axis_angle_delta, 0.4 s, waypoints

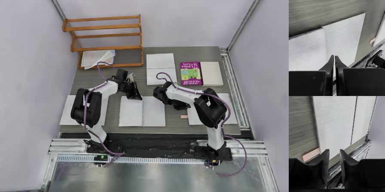R 251 -170 76, 32 -65 -69, 6 -71 70, 19. L 307 116 61, 21 -63 -75, 5 -76 65, 0. Camera -154 23 949, 47 7 -88, 6 -100 -5

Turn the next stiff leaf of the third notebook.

right position: -0.4 3.3 -1.5; rotation: 0.97 0.14 -0.19 4.8; gripper: 1.9
left position: 0.0 0.0 0.0; rotation: -0.54 -0.80 -0.25 0.1
